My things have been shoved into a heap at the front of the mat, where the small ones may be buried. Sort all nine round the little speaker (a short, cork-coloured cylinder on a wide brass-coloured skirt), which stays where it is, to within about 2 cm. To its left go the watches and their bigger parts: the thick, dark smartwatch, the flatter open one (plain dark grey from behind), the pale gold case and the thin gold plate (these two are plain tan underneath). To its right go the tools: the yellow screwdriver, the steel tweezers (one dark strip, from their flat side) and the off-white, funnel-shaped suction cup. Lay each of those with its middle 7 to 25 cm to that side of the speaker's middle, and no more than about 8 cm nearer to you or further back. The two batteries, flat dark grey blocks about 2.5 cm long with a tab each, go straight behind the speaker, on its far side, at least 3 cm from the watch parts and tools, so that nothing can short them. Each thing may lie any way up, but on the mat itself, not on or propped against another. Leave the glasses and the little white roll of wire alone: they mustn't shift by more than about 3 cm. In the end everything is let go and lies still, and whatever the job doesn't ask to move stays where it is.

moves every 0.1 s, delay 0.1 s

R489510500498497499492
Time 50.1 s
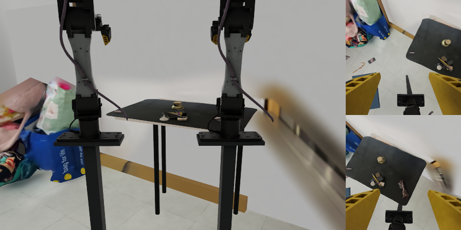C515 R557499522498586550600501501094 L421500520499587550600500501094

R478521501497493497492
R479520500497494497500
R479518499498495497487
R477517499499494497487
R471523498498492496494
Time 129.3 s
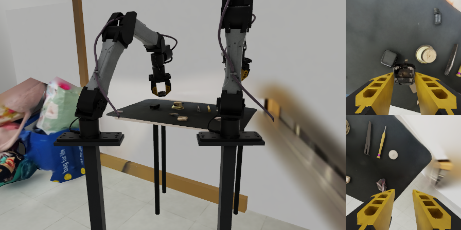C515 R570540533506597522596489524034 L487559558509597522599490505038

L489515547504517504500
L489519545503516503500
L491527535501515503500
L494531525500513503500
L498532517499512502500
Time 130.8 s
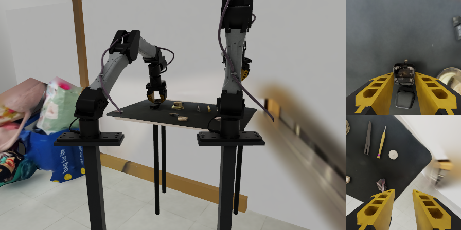C515 R570540533506597522596489524034 L481573575506597522598498480038

L506511507500502498516
L506511506500502498509
L506512506
L506512506
L506512506
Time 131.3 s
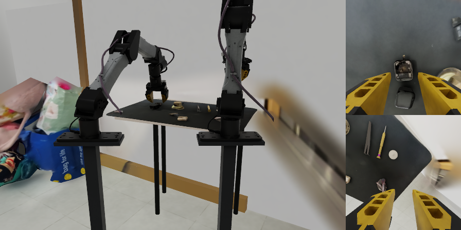C515 R570540533506597522596489525034 L481572576506597522598498480052

L506512506
L506512506
L504511505
L503507503
L503501502
L502498502
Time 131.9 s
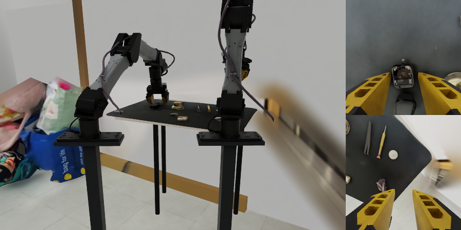C515 R570540533506597522596489525034 L482576577507597521598498479052

L501498502
hold
hold
hold
hold
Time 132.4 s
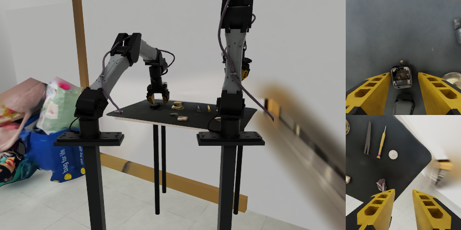C515 R570540533506597522596489525034 L483575577508597522598497478052

L499489499501499500500
L499476500503499499500
L500462498505504500500
L501447497507508500500
L506440489508515501500
L512437483510520502500
L515450472508524504500
L518469459504526506500
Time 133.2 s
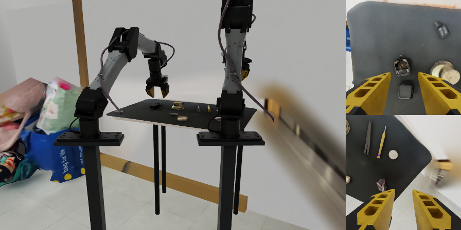C515 R570540533506597522596489525034 L483564575509596525594500466052

L520485454502527508500
L518490455501527508500
L516488457502526508500
L515484459503526507500
L515482459504526506495
